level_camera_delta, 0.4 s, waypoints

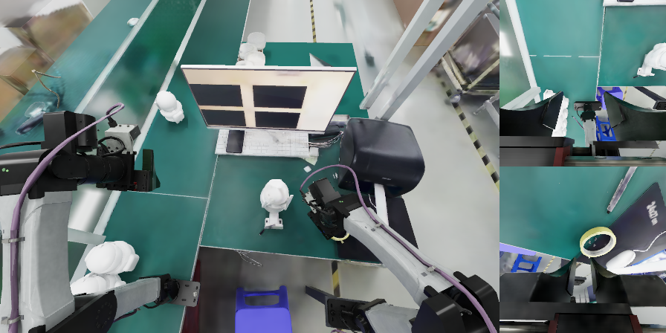R 247 719 112, 13 99 9, 84 -16 52, 30. L -322 472 206, 6 89 46, 99 -2 -11, 87. Camera 782, -5 89 46, 100 5 0

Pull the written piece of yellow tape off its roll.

R501499497499500500500
